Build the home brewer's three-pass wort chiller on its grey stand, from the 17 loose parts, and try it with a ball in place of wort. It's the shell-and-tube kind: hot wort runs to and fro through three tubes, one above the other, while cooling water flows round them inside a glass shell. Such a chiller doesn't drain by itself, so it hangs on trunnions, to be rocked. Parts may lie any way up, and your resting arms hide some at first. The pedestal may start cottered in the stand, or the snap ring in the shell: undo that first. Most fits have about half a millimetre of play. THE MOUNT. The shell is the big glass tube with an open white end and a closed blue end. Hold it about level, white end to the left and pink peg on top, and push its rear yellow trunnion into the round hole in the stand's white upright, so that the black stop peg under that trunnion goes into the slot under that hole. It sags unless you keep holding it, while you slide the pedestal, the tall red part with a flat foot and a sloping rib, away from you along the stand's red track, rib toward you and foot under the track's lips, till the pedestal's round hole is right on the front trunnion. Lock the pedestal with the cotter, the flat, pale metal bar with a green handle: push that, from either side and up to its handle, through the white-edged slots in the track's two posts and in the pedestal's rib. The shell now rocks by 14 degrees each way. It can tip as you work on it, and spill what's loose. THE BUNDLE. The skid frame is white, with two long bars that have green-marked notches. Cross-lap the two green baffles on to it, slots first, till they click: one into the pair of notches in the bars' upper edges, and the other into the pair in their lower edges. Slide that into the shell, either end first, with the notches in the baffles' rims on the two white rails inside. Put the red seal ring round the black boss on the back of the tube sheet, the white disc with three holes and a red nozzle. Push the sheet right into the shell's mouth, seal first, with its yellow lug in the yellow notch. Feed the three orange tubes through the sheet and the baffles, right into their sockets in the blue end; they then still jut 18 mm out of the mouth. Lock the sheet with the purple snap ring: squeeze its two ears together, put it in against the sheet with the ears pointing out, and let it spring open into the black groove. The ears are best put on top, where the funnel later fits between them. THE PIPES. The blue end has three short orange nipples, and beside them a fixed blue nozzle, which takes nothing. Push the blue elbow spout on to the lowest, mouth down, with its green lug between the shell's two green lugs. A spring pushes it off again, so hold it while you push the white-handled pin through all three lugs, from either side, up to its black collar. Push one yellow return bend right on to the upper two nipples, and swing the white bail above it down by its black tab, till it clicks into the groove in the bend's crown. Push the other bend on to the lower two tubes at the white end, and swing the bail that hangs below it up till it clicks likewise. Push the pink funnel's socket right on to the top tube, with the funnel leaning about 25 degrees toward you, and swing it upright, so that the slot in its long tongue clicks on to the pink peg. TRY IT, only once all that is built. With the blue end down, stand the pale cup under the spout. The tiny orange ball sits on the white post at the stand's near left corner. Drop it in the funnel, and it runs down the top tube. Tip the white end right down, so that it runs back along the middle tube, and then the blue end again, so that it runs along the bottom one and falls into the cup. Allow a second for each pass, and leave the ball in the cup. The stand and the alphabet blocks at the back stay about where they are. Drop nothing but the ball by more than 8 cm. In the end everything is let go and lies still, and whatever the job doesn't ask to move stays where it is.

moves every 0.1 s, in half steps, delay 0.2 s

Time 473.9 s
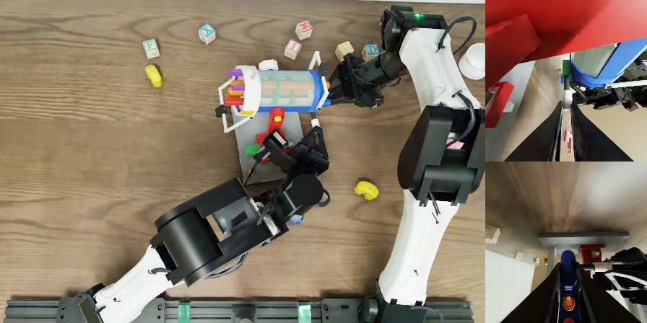C572 R552694353437577491516501401020 L550691334539508592521402500013

R496498500 L497500505
R496498500 L497500505
R496498500 L497500505
R496498500 L497500505
R496498500
R496498498
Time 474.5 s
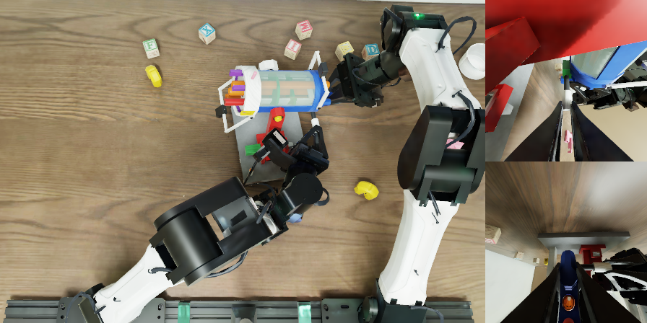C572 R552694353437577491516502401020 L550691334539508592521402500013

R495498497
R495498497
R495498497
R495498497
R495498497499500502516 L499498502500500500524
R495498497499500502516 L499498502500500500524
R496498498499500502514 L498498499500500500517
R510502498 L504500491
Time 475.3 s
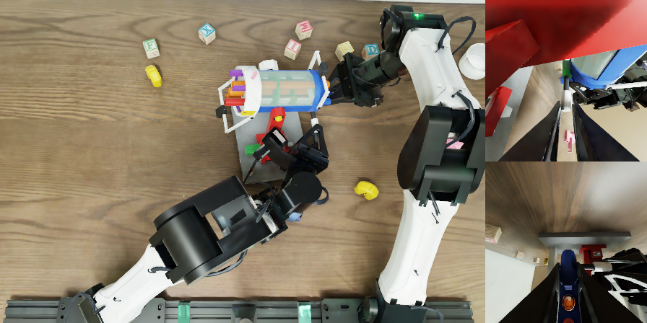C572 R550693353436576491517502401034 L549691336539508592521402500035

R508500497 L507500490
R508500497 L506500492
R508502497 L503500493
R508502497 L503500495
R508500497 L503500495
R508502497 L503500495
R508502497
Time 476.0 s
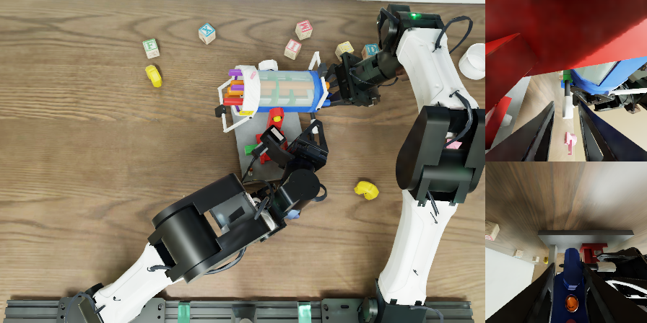C572 R550693353436576491517503401035 L549691336539508592521402500035

R508502497
R508502497
R507502499
R507502499
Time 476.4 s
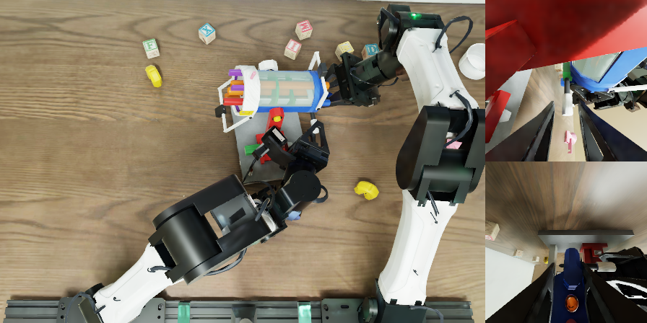C572 R550693353436576491516502401035 L550691335540508591521402500035

R506502501
R506502501
R506502501
R506502501
R504502500
R504500500
R504500502
R504500502
